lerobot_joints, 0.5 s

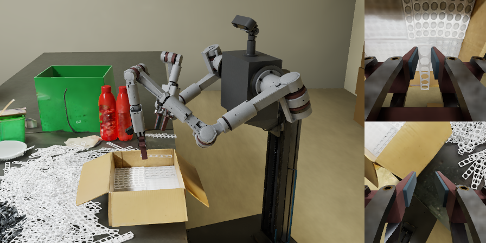R joints 156 -106 -115 -96 26 131 25, 443 12 179, 38 27 -88, 46 -89 -7, 31. L joints -154 -89 128 -75 -47 130 -36, 580 247 168, -13 3 -99, -22 -98 0, 20. Camera 941 1678 839, -32 -88 -34, -94 34 0
{"right_j1.pos": 156.2, "right_j2.pos": -106.0, "right_j3.pos": -114.8, "right_j4.pos": -96.4, "right_j5.pos": 25.8, "right_j6.pos": 130.6, "right_j7.pos": 24.7, "right_grip.pos": 40, "left_j1.pos": -153.7, "left_j2.pos": -89.3, "left_j3.pos": 127.7, "left_j4.pos": -74.6, "left_j5.pos": -47.4, "left_j6.pos": 130.4, "left_j7.pos": -35.7, "left_grip.pos": 26}

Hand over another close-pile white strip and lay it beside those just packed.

{"right_j1.pos": 147.4, "right_j2.pos": -94.4, "right_j3.pos": -105.9, "right_j4.pos": -83.6, "right_j5.pos": 14.3, "right_j6.pos": 131.6, "right_j7.pos": 9.7, "right_grip.pos": 41, "left_j1.pos": -153.7, "left_j2.pos": -89.3, "left_j3.pos": 127.7, "left_j4.pos": -74.6, "left_j5.pos": -47.4, "left_j6.pos": 130.4, "left_j7.pos": -35.7, "left_grip.pos": 23}
